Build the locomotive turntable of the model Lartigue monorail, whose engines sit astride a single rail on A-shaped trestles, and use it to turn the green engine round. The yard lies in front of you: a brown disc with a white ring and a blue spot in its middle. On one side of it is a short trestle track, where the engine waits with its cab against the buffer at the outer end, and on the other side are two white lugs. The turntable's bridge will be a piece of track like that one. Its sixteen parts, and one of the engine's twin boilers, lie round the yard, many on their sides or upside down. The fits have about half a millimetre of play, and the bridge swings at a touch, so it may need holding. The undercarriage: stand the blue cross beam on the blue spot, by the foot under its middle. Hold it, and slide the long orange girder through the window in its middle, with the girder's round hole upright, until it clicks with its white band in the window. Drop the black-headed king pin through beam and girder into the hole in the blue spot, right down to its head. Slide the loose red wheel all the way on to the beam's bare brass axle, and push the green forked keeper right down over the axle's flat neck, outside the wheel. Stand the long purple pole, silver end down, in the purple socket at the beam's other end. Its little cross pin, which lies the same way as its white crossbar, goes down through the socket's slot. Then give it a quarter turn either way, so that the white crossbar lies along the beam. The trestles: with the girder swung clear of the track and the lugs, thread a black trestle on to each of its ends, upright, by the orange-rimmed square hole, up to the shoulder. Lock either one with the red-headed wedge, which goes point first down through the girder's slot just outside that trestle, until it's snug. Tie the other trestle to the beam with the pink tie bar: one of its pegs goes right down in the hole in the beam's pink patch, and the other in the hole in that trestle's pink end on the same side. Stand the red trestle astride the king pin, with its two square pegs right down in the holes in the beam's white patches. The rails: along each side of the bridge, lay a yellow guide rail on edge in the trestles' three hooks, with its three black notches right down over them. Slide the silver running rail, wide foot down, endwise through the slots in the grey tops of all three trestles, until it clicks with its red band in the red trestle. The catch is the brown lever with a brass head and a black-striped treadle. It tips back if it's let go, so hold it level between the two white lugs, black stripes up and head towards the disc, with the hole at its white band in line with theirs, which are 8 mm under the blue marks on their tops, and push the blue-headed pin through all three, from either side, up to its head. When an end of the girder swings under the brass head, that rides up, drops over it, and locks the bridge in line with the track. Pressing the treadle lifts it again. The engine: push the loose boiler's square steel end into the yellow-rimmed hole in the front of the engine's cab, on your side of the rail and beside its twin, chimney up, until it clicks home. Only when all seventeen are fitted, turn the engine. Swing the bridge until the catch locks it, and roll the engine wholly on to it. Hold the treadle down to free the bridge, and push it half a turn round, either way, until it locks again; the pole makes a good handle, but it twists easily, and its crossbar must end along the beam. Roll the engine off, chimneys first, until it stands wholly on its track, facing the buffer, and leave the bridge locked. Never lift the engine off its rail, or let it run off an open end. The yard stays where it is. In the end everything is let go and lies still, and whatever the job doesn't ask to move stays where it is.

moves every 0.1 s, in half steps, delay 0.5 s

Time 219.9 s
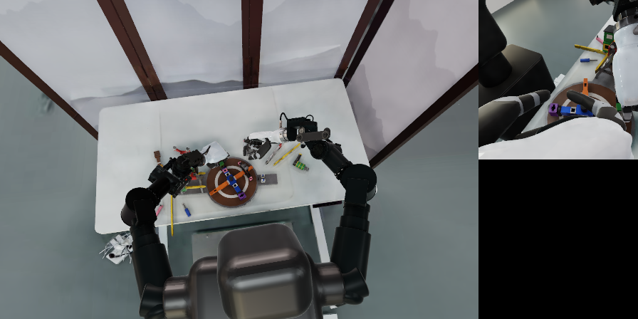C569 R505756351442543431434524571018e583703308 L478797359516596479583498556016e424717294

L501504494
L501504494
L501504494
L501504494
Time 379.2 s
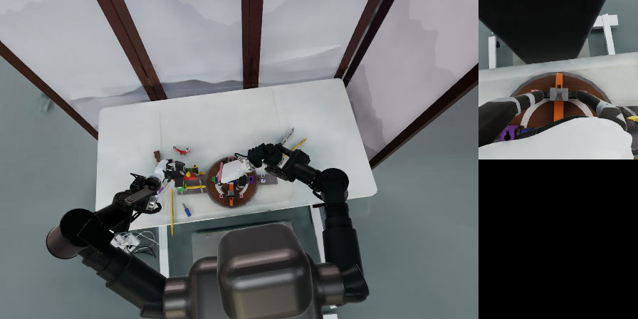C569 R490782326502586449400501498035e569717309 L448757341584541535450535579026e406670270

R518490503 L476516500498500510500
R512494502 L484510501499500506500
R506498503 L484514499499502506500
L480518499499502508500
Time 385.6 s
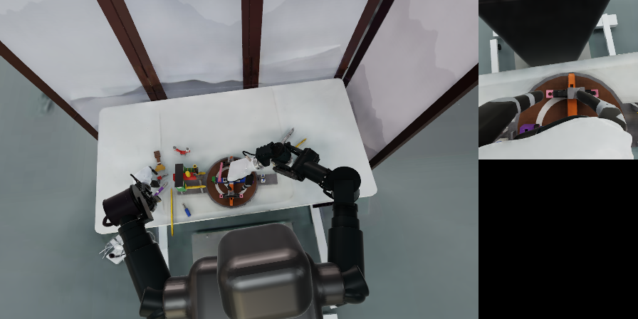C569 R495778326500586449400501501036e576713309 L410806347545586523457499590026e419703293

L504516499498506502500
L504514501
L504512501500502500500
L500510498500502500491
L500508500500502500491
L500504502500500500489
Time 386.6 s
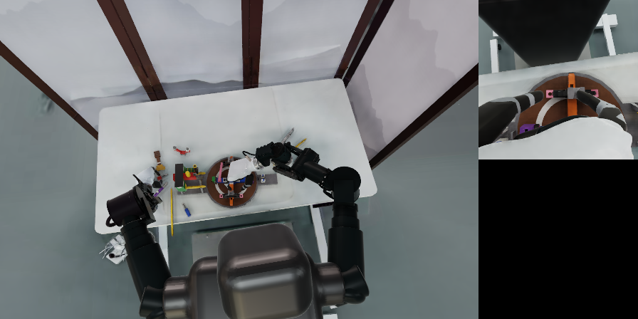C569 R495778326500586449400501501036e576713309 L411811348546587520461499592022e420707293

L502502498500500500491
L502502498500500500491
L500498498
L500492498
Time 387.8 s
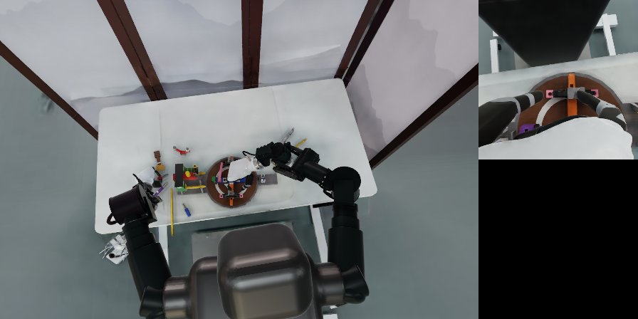C569 R495778326500586449400501501036e576713309 L411809347546587520461500592013e422705294

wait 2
R509494506500504500500 L498490498499496496491
R516488511 L499480494497492491491
R522486516500506500500 L499476494497490491491
R520488515500506500500 L501478496497492491491
R513494508 L503478494498490488491
R504496503 L502474490496486485491
L500472486494484485491
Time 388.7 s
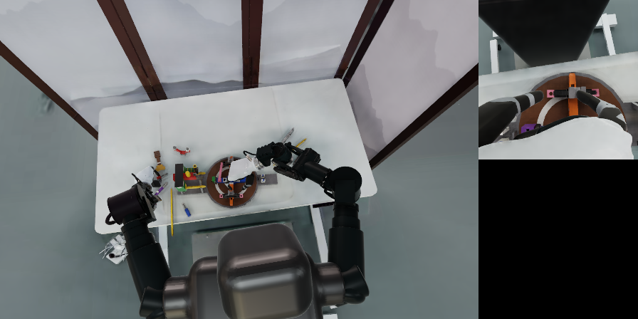C569 R496778327499586449400501502036e577713309 L411807347547586520459501591013e421703294

L501478494498488489491
L501480492500490490491
L502478486496488487491
L502474486496484485491e496470489
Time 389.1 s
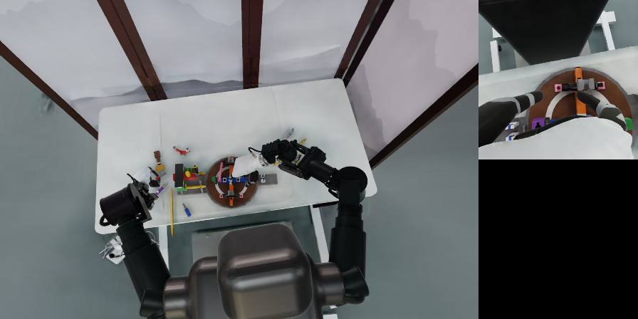C569 R500776329498586449400501505036e579711309 L411803345552583522453507588013e419698292

L502476490498486488491e497474491
L506476489498490488491
L504476487496488487491
L503474484496486487491
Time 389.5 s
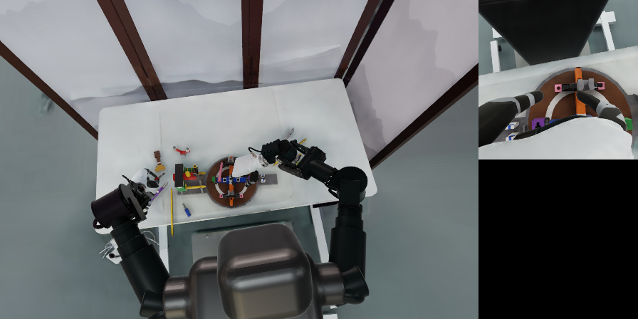C569 R499776329498586449400501505036e579711309 L411799343557579524446513583013e417693290

L504474487498486488491
L504476487498486488492
L505476485496486487492
L505474485496486487492
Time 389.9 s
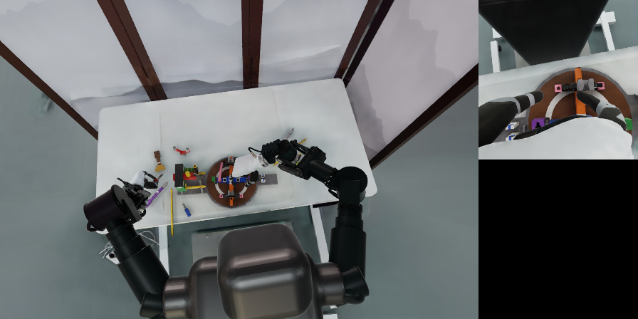C569 R499776329498586449400501505036e579711309 L412794340561574528440521577013e415687288

L506476487496488487492
L507476485496488485492
L507476485496486485492
L508476485496486485492
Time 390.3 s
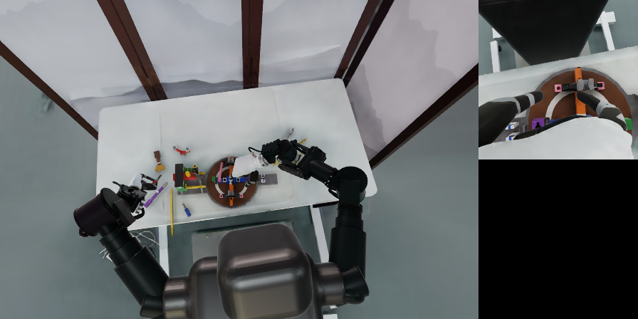C569 R499776329498586449400501505036e579711309 L412789336565569532434529570013e412682284

L508478487498488488492
L508478487496488487492
L510478485494486485492
L510476485496486485492
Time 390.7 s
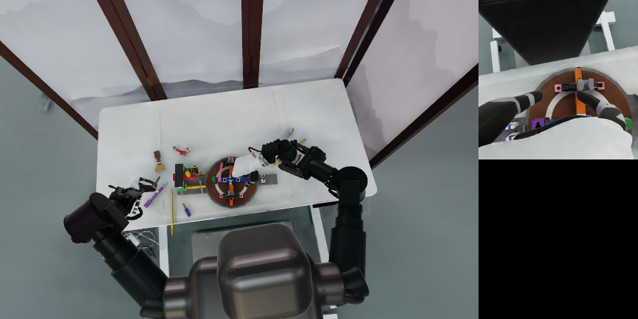C569 R499776329498586449400501505036e579711309 L413785333568564536431538562013e410678280

L508480489498490488492
L510480489496490487492
L512480486494486485492
L514478486495486483492
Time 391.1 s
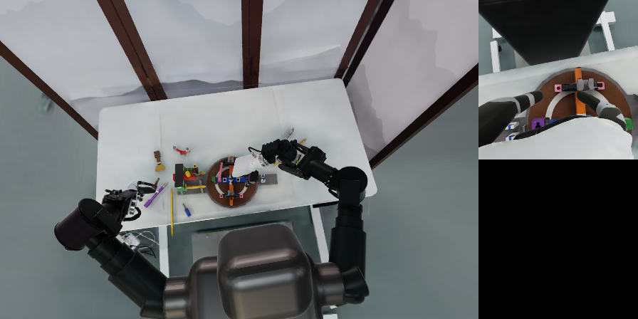C569 R499776329498586449400501505036e579711309 L415781330570559541430547553013e408674275

L510484489498490488492
L510482489498490488492
L512480486495488483492
L514478486495486481492
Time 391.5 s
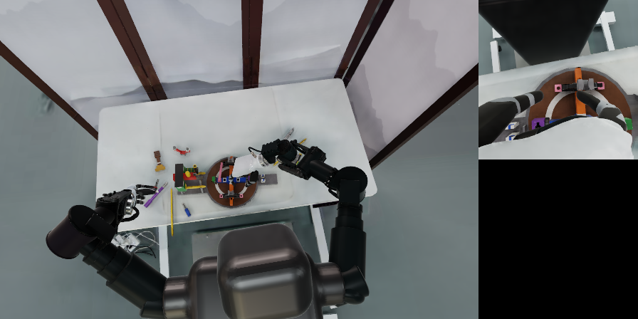C569 R499776329498586449400501505036e579711309 L417777327571553545430555545013e406671270

L510486491496490489492
L511486492496492487492
L516484488495488481492e484502473
L516484486493486481492
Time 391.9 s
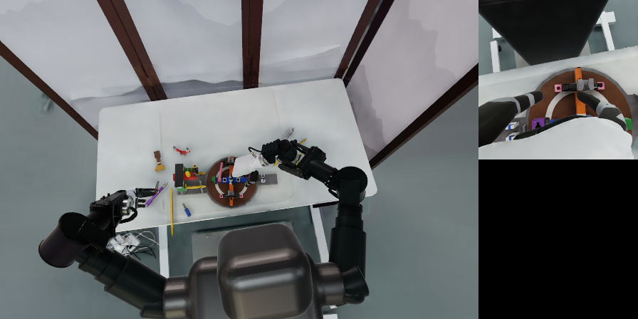C569 R499776329498586449400501505036e579711309 L419773324572548550432564537013e404670266

L518482489493486481492
L520482487493486479492
L518484489493488481492
L518484489493488481492
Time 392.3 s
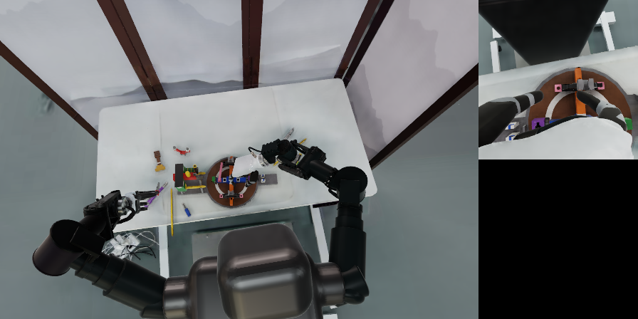C569 R499776329498586449400501505036e579711309 L421770321573542554437572528013e402669262

L520484489493486479492
L518488491493488481492
L518488491493488479492
L520488489492486476492
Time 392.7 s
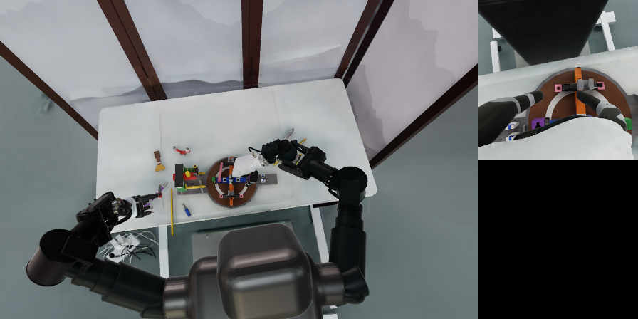C569 R499776329498586449400501505036e579711309 L425767318573535559446582518013e400669257

L515492492493488483492e504494501
L517492493493488483492e507492505
L524488492491488478492
L520492491493490481492
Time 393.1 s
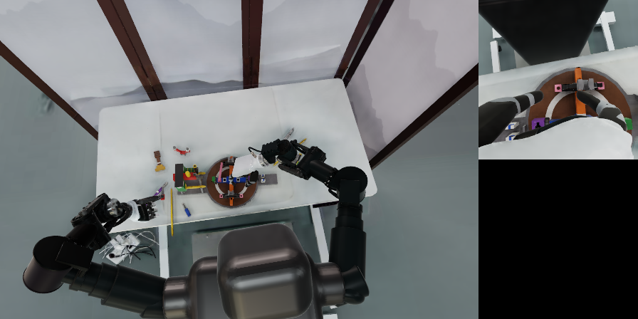C569 R499776329498586449400501505036e579711309 L429764316571528564458590508013e398670254

L517496493493488481492
L524496490490486476492e499504504
L520498491493490483492e503500509
L518500491491492482492
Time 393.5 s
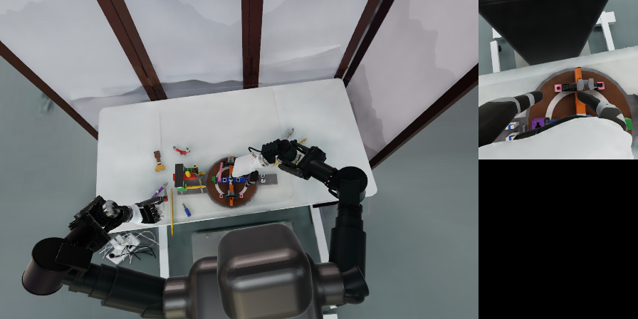C569 R499776329498586449400501505036e579711309 L432762314568522570471596498013e398670253

L524498490488486476492
L515502492493488483492
L520502491493490481492
L525500494490486474492
